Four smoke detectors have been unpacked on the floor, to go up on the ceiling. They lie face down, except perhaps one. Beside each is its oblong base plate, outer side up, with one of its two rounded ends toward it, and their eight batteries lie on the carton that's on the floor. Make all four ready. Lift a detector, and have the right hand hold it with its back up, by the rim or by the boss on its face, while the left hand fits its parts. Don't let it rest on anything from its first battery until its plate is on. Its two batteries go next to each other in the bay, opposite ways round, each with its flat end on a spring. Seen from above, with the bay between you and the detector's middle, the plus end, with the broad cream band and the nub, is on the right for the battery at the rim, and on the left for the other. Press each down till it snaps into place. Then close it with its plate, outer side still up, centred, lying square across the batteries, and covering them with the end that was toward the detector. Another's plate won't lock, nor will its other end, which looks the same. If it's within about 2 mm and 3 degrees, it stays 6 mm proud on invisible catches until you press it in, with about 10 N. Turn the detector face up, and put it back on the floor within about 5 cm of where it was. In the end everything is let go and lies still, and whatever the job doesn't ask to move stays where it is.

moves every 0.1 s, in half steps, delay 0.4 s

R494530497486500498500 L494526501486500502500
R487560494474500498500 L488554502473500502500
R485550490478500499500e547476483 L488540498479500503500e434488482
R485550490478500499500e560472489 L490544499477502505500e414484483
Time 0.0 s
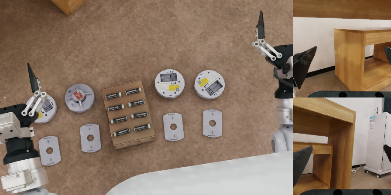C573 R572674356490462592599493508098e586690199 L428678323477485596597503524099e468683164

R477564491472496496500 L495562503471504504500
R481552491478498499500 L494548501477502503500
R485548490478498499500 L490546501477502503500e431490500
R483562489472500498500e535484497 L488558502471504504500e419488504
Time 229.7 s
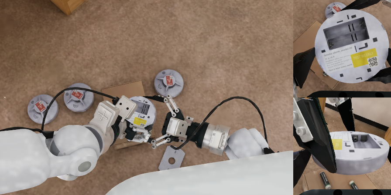C573 R491746316408516535530474592098e595694218 L496748315541581542578492439097e391641261

R498500500500500500460
R498500500500500500460
R498500500
hold
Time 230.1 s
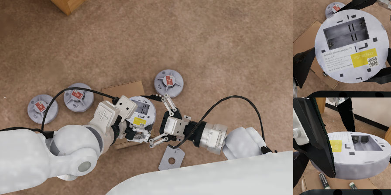C573 R490746316408516535530474592097e594694219 L496748315541581542578492439097e391641261

hold
hold
L500498500500500500514
hold
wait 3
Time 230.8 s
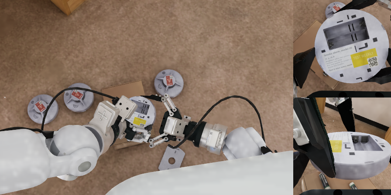C573 R490746316408516535530474592097e594694219 L496748315541581542579492439097e391641261

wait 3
L488488486
L478474472
L476464472
L477460478
R510498498496500501490e521492505 L456480495501512504460
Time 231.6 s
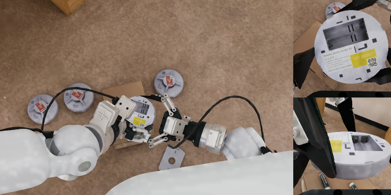C573 R490746316408516535530474592097e594694219 L495747315541581542579492439098e390641260

R519496493491502503490e530488502 L435506504501526506460
R524494491490502502490 L415532514501528510460
R522494489489502504490 L415544516501526510461e486482472
R515496492493500503490 L440536509499514508473e493496481
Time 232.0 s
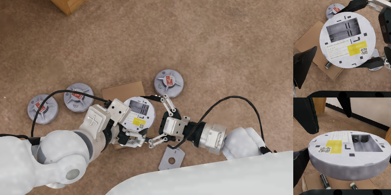C573 R490746316408516535530474592097e594694219 L492740311542581542578492438098e386636255

R517496494494502501490 L456548510499514506486
R519494493491502503490 L471564504501526504500
R515496492493500503490 L469556505501516506500
R517496494493502503490 L479558503499516506500
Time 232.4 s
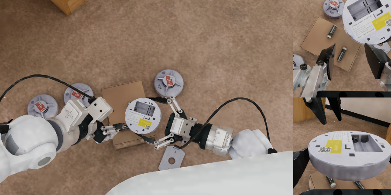C573 R494745315408516535532481593097e599692218 L482742311548581533562495422046e382629248

R521494493490502502490 L494570501502526502500
R515498492494502501490 L486560502501516504500e515528520
R515496496496502501490 L482558501501514504500e516528516
R515494492493502503490 L495556503502520502500
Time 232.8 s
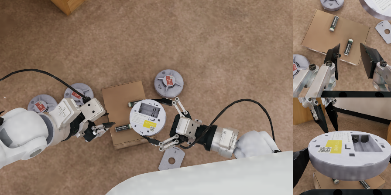C573 R497745313408516535533487593097e601691217 L477751312551582526550497413032e383631251

R517494494493500503490 L491558505501518504500
R513496494493500503490 L489550504502512502500
R510498498 L490542501500508502500
R509498495496500501490 L490536501500506502500
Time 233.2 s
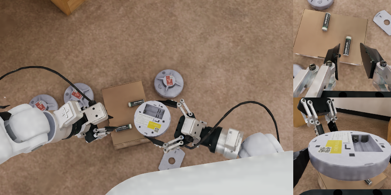C573 R500744312408517536535493593097e603689216 L478762312554582519535498406032e387636257

R507496497 L491530503
R506496499 L490528501499504504500
R506496499498502500490 L492524499
R507498497 L494522501502504502500e506516499
